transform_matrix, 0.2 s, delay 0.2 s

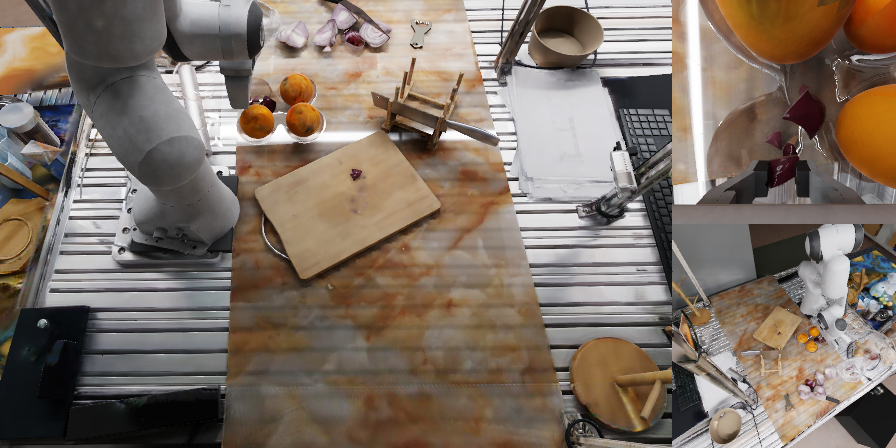R 291 -64 46, -18 9 -98, -98 -4 18, 20. Camera -375 -280 827, 40 1 -92, 0 -100 -1
matrix: 0.026 -0.983 -0.183 0.291 -0.995 -0.042 0.086 -0.064 -0.092 0.180 -0.979 0.046; gripper: 0.020

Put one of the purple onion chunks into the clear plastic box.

matrix: 0.025 -0.983 -0.182 0.292 -0.996 -0.041 0.083 -0.064 -0.089 0.179 -0.980 0.043; gripper: 0.019
